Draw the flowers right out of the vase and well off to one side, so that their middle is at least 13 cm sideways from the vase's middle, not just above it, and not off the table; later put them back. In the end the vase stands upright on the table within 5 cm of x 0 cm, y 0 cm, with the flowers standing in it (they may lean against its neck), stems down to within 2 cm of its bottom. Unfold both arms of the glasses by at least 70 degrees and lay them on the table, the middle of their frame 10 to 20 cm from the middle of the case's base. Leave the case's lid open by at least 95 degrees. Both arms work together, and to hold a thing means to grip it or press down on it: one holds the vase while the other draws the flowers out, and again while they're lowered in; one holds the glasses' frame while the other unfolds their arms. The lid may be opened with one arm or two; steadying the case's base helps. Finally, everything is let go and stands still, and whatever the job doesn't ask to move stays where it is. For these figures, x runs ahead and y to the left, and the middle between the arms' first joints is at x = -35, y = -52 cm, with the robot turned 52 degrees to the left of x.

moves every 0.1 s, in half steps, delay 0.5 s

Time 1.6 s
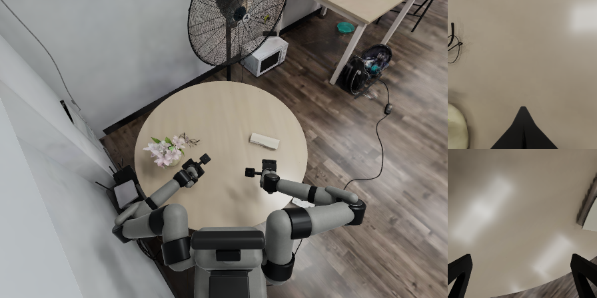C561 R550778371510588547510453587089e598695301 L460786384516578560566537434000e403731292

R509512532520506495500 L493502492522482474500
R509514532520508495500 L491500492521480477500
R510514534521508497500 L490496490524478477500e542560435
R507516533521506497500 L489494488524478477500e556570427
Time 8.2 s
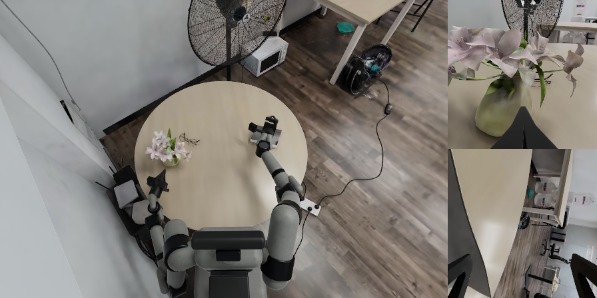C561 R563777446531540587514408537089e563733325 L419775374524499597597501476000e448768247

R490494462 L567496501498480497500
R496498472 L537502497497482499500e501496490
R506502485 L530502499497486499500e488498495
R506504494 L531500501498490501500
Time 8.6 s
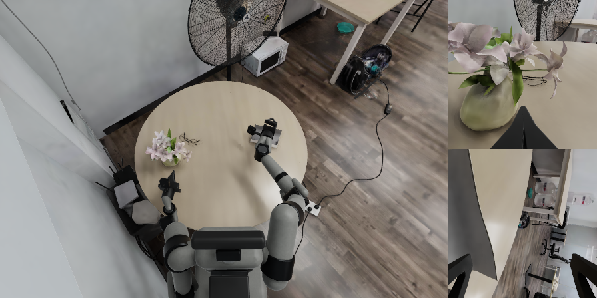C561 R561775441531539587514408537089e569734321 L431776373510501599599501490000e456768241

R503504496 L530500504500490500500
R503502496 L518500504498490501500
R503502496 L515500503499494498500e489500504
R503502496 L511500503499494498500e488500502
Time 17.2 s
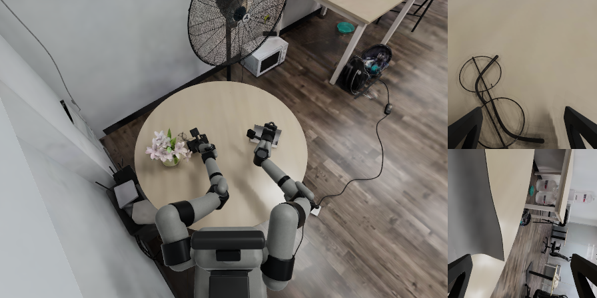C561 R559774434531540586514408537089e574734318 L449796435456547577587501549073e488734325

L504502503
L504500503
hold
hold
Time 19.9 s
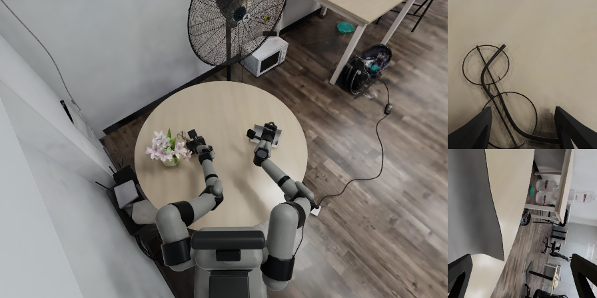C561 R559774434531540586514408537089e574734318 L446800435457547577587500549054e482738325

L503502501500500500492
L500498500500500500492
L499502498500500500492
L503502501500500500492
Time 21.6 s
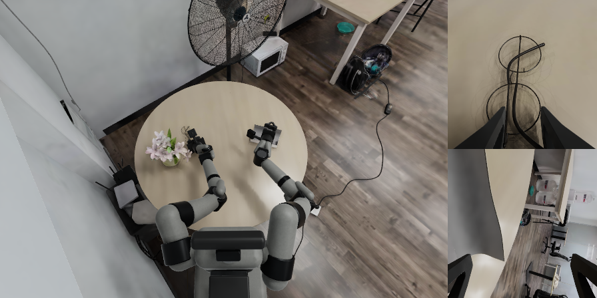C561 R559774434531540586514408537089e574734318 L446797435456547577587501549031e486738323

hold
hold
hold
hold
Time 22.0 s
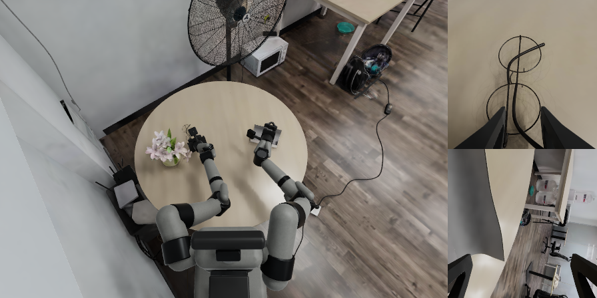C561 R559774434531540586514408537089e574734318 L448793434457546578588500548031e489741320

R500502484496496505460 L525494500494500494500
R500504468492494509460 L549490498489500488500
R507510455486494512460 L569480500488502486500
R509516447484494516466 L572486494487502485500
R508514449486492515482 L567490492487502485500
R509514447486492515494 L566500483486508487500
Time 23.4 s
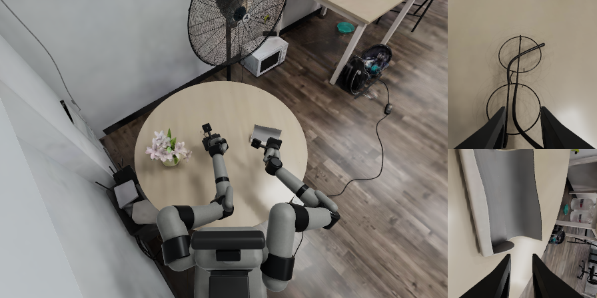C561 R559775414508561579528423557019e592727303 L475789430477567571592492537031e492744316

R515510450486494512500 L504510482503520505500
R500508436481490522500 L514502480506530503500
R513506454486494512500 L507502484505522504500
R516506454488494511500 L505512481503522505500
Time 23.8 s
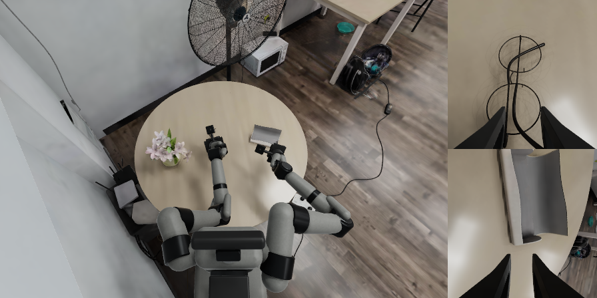C561 R559777403493570571534434567019e600721295 L480790427491566575598491519031e489752310

R500506438483488523500e512418484 L519504480506532503500
R513506454486494512500e506432490 L510506485505522504500
R522502458487496510500 L507510480505522504500
R512494447486490520500 L523502476508532502500
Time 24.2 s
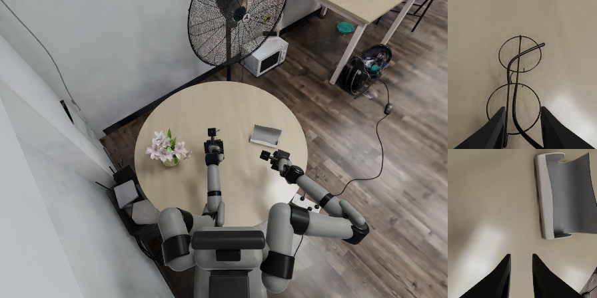C561 R560778392480576562536447577019e605711289 L481790424502562579600494502031e481759304

R515500457488494511500 L513504479506522503500
R518506462489498509500 L519514464506520503500
R505504456488494516500 L539512446512530500500
R514506467489496509500 L530516456507522501500
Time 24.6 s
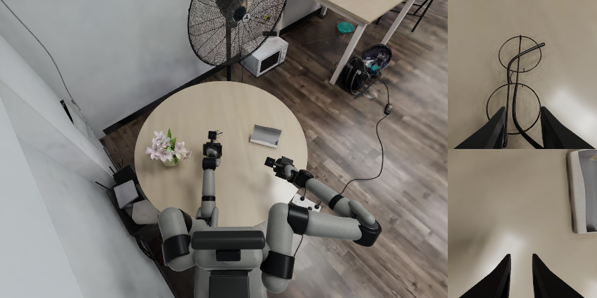C561 R560780381466579551536461584019e607698286 L483791421514560579599497485031e473763300

R515504489 L519528452502510499500
R504502500 L533518445507508496500e486514446
L528510459505506497500
L509534475
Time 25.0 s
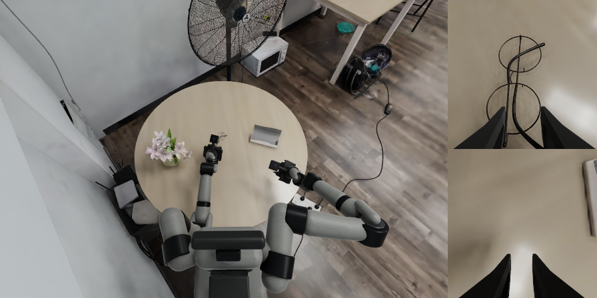C561 R560779372454578543535471589019e607690284 L487791416528555579595500467031e466766294

L506536490
L504526495
L500520496
L497506499502498499519
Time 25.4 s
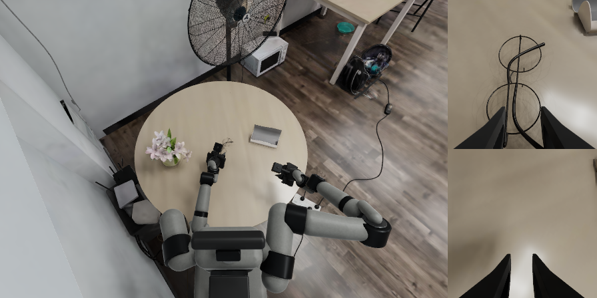C561 R562779370453579540534475591019e607687284 L493794407536551579591500458031e462769285

L498502501502498499519
L500502500500498500512
hold
hold
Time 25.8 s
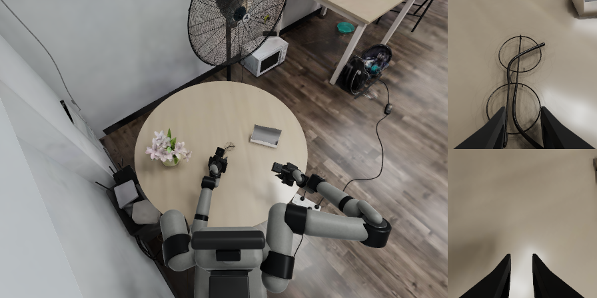C561 R562780370453579540534475590019e607687284 L495799404537551578590500457031e461770282

hold
hold
hold
hold
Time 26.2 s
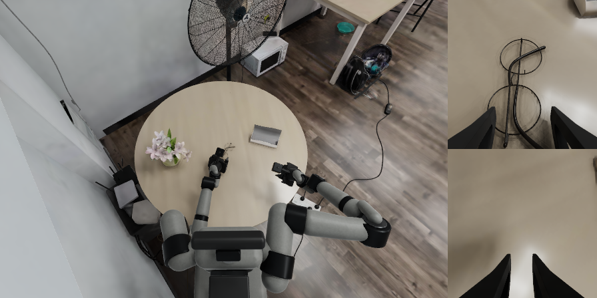C561 R562780370453579540535475590019e607687284 L495799405536550579591501458049e461770282

L501480497
L498460497
L497452504501506502518
L507462508499514503518
L509480516495524507510
L513488523494532510500
L512494530492534511500
L509500529492534511500
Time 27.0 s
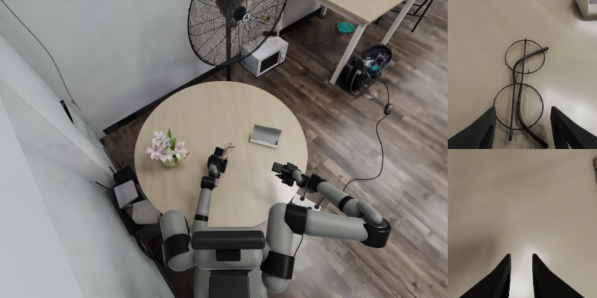C561 R562780370453579540535475590019e607687284 L493796404535551578591500459053e461770282

L508496530492536511500
L509494529493536513500
L509490532493534513500
L514492529492536511500
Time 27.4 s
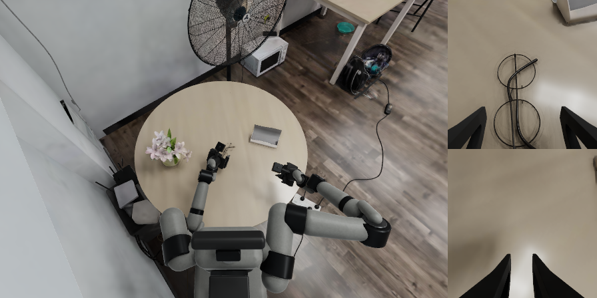C561 R562780370453579540535475590019e607687284 L496793407545556569583502444066e454767290

L509492529492536511500
L507492528495534512500
L505490520498522508500
L507492517497518506500
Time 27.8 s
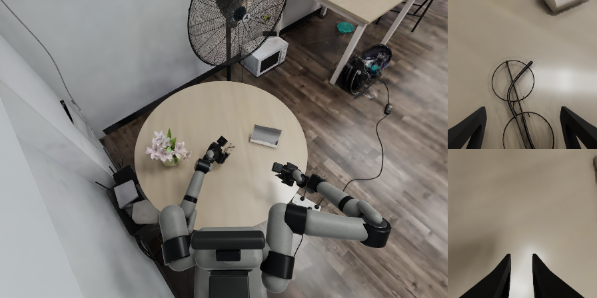C561 R562780370453579540535475590019e607687284 L497794412555564553567503426066e447760303

L512496514497520506500
L510496513497518506500
L508488514498516505500
L509490511497514504500
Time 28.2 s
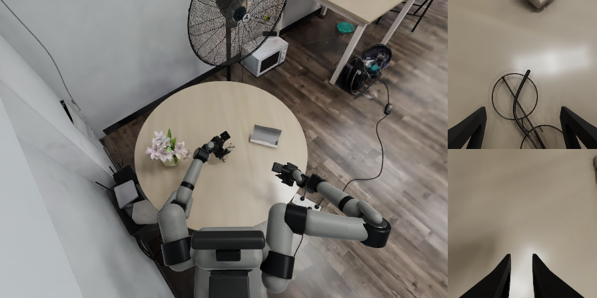C561 R562780370453579540535475590019e607687284 L498795418561571536549502413066e444749315

L509492511497514504500
L509492511497514504500
L507490512499514503500
L503488510501508502500
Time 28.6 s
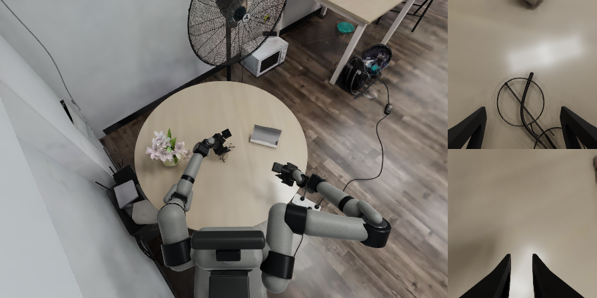C561 R562780370453579540535475590019e607687284 L500795420562574527539501408066e446743321

L501488506
L501494502
L501494502
L501494502
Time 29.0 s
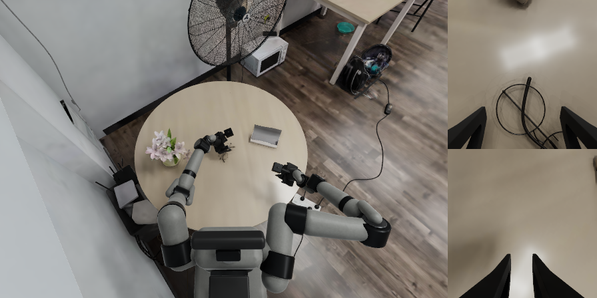C561 R562780370453579540535475590019e607687284 L501796421562576519529500404066e449738326

L501494502
L500494500
hold
hold
hold
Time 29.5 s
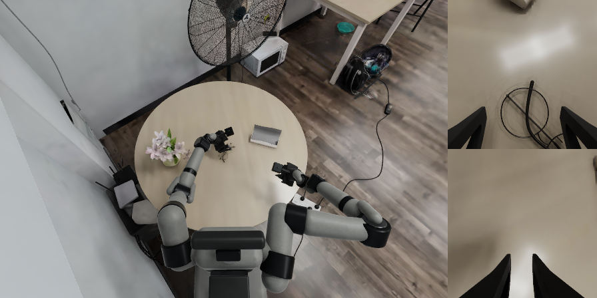C561 R562780370453579540535475590019e607687284 L502795422562577518527500404066e450736327

L504514500500502500500
L509526500500506500500
L512530500
L510524501
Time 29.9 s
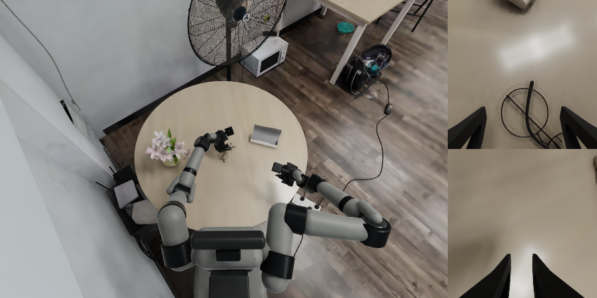C561 R562780370453579540535475590019e607687284 L502795422562577517527500404066e450736328

L507512505
L504506507
L503504505
L502506503
L502506503500498500495
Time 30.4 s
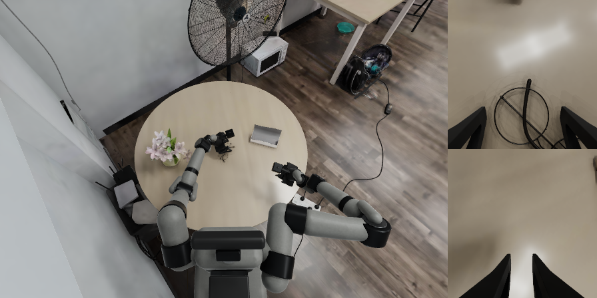C561 R562780370453579540535475590019e607687284 L503800421562577515524499403066e453735329

L501504502500498500495
L500502500502500499495
L498502501502500499495
L498504501500498500495
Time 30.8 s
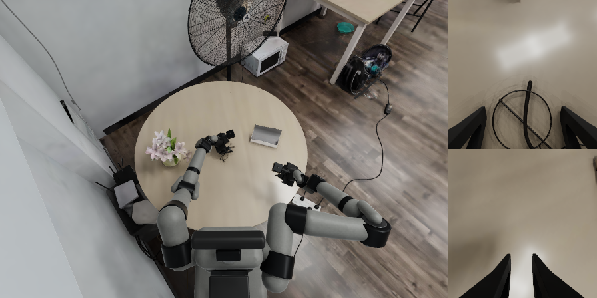C561 R562780370453579540535475590019e607687284 L503802422562577515524500403066e455734330

L500504500500500500495
L501500502502500499495
L500500500500500500495
L500502500500500500495
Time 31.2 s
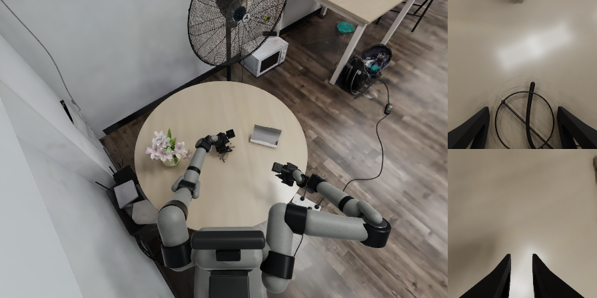C561 R562780370453579540535475590019e607687284 L503802422562577515524500403059e456733330

L500502500500500500495
L500500500500500500495
L500500500500500500507
hold
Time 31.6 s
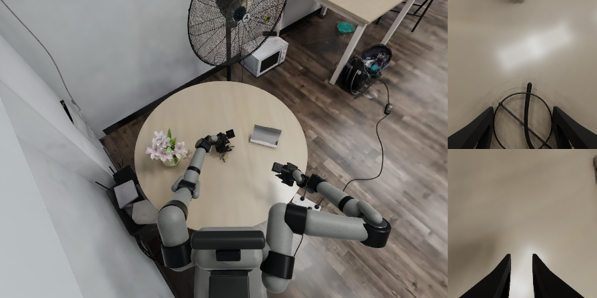C561 R562780370453579540535475590019e607687284 L503802422562577516524500403052e456733330

L500486500
L500474500
L497470499
L496470497
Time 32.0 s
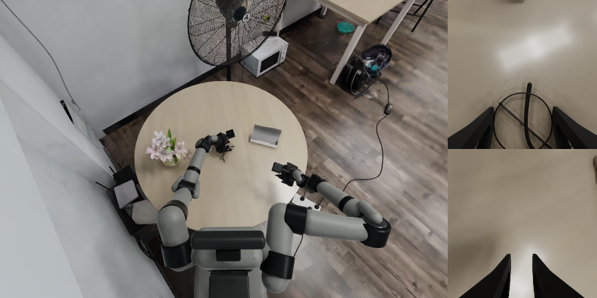C561 R562780370453579540535475590019e607687284 L503802422562576516524500403051e456733330

L497486495
L497498495
L501504493
L501506493
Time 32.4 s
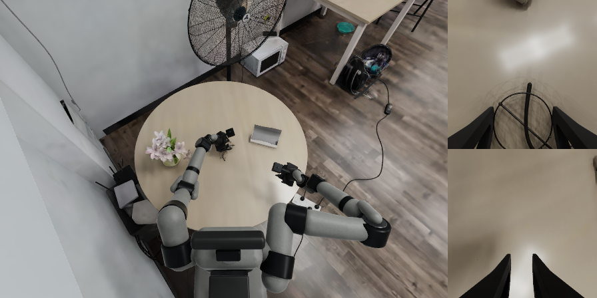C561 R562780370453579540535475590019e607687284 L503798423562576517525501403051e454734330

L501506493
L502502495
L500502496
L498504497
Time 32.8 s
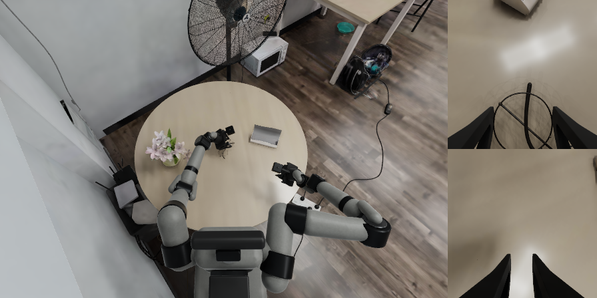C561 R562780370453579540535475590019e607687284 L503794424562576518525502403051e452734329

hold
hold
hold
hold
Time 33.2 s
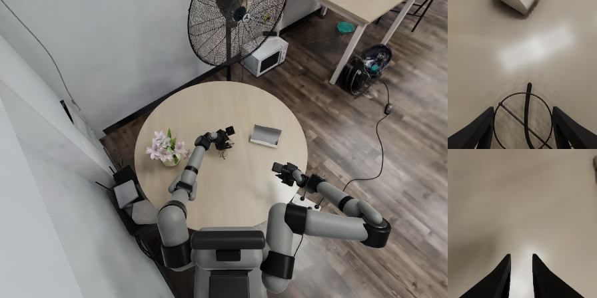C561 R562780370453579540535475590019e607687284 L503795423562576517525501403051e452734329

L523496487500490500500
L545494474500478500500
L562496467502474499500
L561500466500472500500
L546498476502476499500
L557494475503476498500
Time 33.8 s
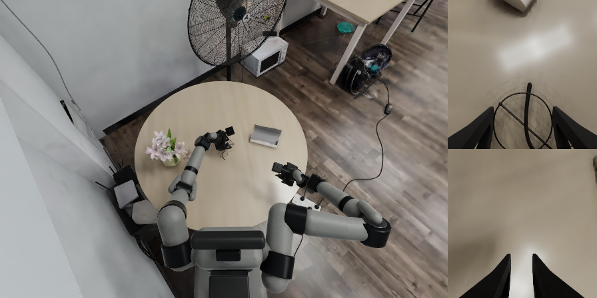C561 R562780370453579540535475590019e607687284 L503795422562577517526500404051e452735328

L560494473502470499500
L554496474501478497500
L553496477501476497500
L551500476503466501500
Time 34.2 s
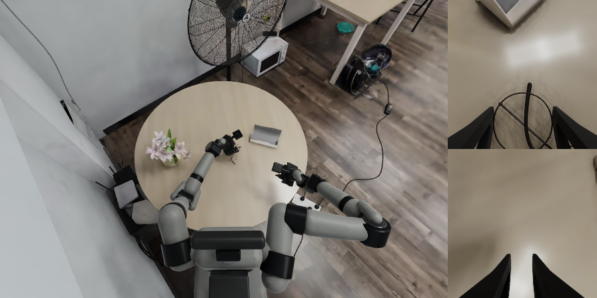C561 R562780370453579540535475590019e607687284 L514795416557578527543500410051e453744322

L543496483502478499500
L547496478501480497500
L540498482503468501500
L544506480501472497500
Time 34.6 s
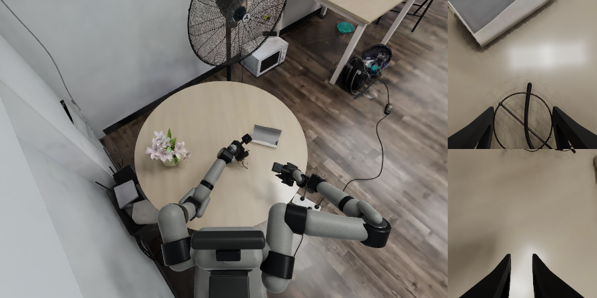C561 R562780370453579540535475590019e607687284 L525795410552577536558499419051e461750317

L539516483498482497500
L514524497500488500500
L507524501502494499500
L496520505
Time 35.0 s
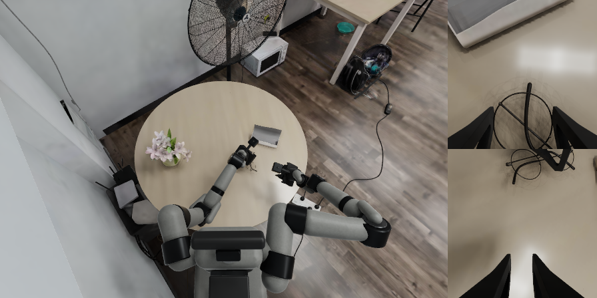C561 R562780370453579540535475590019e607687284 L533796405543578546572501431051e471754312

L492512507
L493500508504498503515
L493498508504498503515
L495498507503498501510
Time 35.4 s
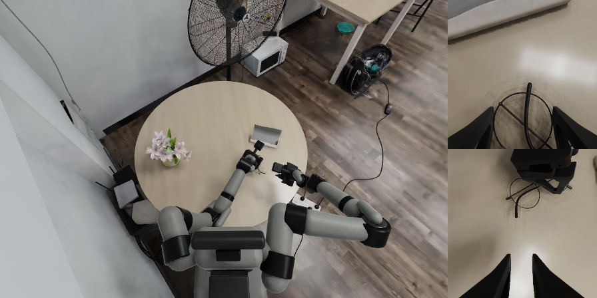C561 R562780370453579540535475590019e607687284 L541799402539577550579499439051e481756307

L495498507
L494498506
L493500504
L497500504
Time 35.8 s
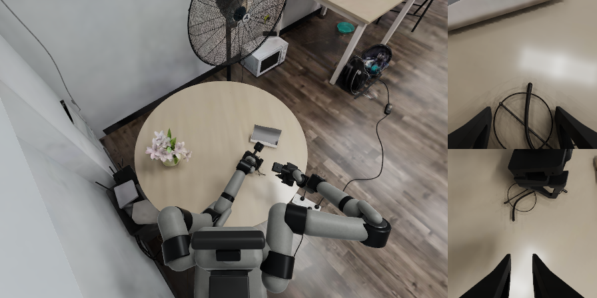C561 R562780370453579540535475590019e607687284 L541802401539577550579499439060e481756306

hold
hold
L499480498
L497462495
